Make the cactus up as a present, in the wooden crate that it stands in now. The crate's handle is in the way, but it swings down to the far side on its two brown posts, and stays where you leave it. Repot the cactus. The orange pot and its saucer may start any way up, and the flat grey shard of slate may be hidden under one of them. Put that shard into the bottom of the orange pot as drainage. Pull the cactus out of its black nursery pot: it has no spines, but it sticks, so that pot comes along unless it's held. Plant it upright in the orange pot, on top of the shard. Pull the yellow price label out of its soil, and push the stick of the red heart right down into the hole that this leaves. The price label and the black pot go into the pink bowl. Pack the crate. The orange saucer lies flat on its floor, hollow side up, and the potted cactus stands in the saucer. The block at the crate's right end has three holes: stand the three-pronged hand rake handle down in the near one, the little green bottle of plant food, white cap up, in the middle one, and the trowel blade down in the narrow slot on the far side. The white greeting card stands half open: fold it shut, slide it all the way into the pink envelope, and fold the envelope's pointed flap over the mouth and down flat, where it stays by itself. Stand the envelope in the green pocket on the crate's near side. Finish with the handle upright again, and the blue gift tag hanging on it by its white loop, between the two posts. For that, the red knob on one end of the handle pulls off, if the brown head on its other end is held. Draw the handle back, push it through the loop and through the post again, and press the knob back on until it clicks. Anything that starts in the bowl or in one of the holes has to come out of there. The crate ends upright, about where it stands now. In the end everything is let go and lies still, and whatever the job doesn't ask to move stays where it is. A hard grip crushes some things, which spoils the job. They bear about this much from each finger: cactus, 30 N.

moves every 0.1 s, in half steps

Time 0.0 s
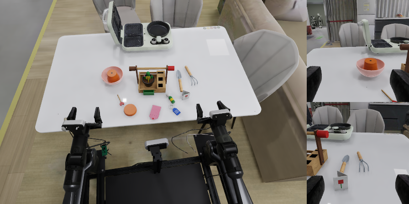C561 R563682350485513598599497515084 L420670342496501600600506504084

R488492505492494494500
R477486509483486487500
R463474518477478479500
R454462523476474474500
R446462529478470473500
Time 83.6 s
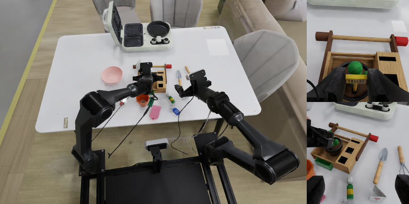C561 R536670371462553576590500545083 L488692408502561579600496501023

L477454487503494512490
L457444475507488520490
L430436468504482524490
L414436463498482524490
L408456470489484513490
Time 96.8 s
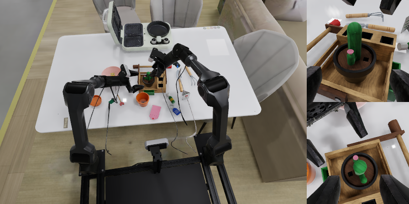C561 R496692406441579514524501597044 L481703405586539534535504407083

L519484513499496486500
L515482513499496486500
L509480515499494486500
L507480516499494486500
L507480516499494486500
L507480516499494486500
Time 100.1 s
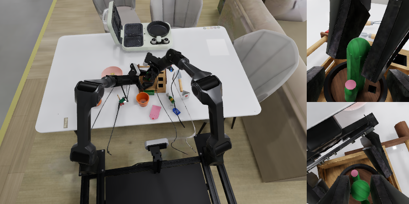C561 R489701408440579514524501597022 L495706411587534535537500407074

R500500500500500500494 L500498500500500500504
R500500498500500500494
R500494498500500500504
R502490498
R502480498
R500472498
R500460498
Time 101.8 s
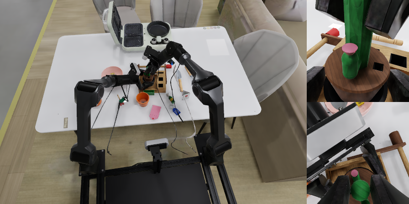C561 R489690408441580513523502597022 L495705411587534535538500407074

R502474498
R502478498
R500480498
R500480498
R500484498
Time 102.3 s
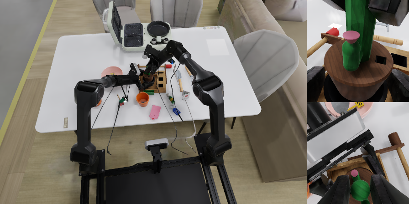C561 R489689408441579513524502597022 L495705411587534535538500407074

R502490500
hold
hold
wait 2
R510478501510504503500 L500484500
R522454501520506505500 L500468498
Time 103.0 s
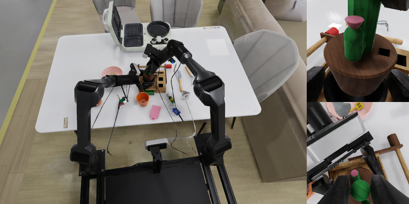C561 R490685407440579515524500597022 L495706411587534535537500407074

R534430502534512508500 L498448498
R542418507544514509500 L496430500
R547412513546518509500 L476428506500492500500
R549412517545518511500 L453432513500488500500
R545424517541518511500 L429446520500480500500
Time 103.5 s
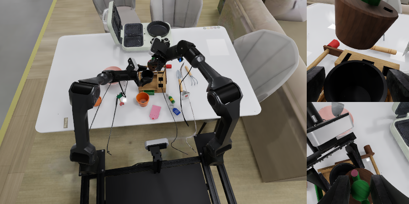C561 R496668406438569537531478592022 L493695410587534535537500407074

R541438519538516508500 L413458521500476500500
R535448518532516506500 L411466520500476500500
R527466512520512505500 L411470520500476500500
R520482503512508505500 L409472520500476500500
R516492499506504504500 L411474520500476498500
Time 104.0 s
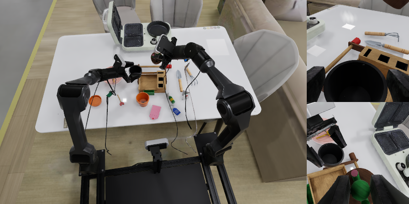C561 R502656404437558552537464586022 L476688413582534547549500413074

R507510490496498504500 L409482520500476498500
R499526480486494503500 L407490520498476498500
R492538471478490503500 L409494518498476498500
R488544465474488502500 L409496518500476496500
R488546463474488502500 L409500518500476496500
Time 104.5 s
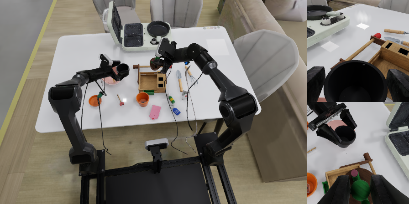C561 R500657395431560541531474591022 L455687417573534559563500422074

R486546461472488502500 L409502518502476496500
R483550451466484504500 L407502520502476496500
R480556441462482504500 L405502520502476496500
R485548459470486502500 L433502516500482496500
R483550455468486504500 L463504510500490496500
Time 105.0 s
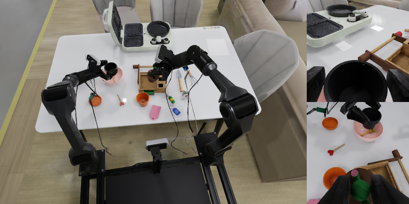C561 R498662384427565522521490597022 L439687419565533568572501431074

R477554444462482504500 L486504507498494496500
R481550455468484504500 L494504506
R473556458470486500500 L494504506
R462568460470488496500 L494504506
R450580471477494490500 L494504504
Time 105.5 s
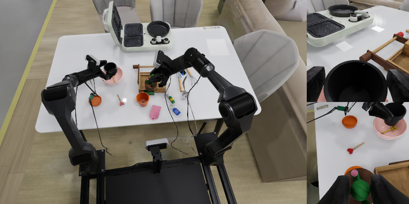C561 R494667374425566506512504599022 L438688420565533569573500432074

R447584483483500485500 L494502504
R452580499491504483500 L496502502
R468568506495506486500
R471560510497506488500
R475554510499506490500
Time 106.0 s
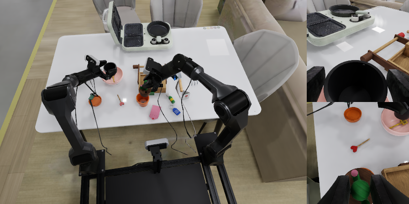C561 R486675372431572507513504599022 L438688420564532569574499432074

R475552510499506490500
R479548511499506490500
R481548511497506490500
R481544513499504492500
R481542513501504492500
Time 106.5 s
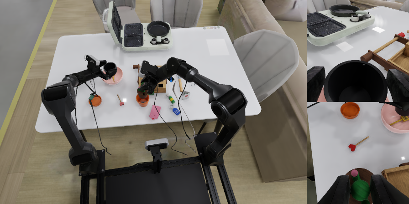C561 R483679372434575509515502599022 L437688420564532569574499432074

R483538513501504492500
R487534513500504494500
R491530513
R493528514
R495528512
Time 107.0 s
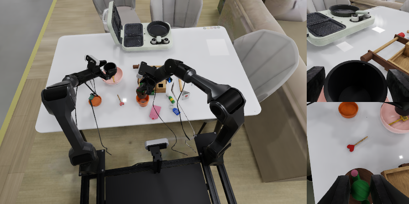C561 R482680373435575511516500599022 L437688420564532569574499432074

R495528512
R496522508
R498514504
R498506502
hold
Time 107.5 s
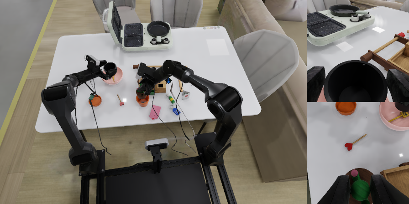C561 R481683374436576511517501599022 L437688420564532569574499432074

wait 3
R500510500 L500508502
R500518500 L500518502
R500530500 L500528502
R500538498498500498500 L500534502
R500540498 L502536502502502502500
